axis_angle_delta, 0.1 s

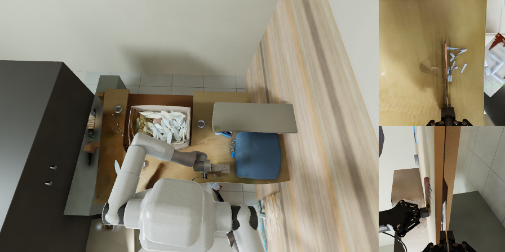R 100 -203 -5, 92 34 -20, -21 0 -98, 2. L 208 -133 12, -7 -15 -99, -100 -2 7, 0. Camera 63 -46 1204, 36 2 -93, 4 -100 -1

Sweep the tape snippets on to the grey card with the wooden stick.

right position: 0.0 0.0 0.0; rotation: 0.73 -0.68 -0.06 0.1; gripper: 0.0
left position: -0.3 0.1 0.0; rotation: -0.01 -0.75 0.66 0.4; gripper: 0.0
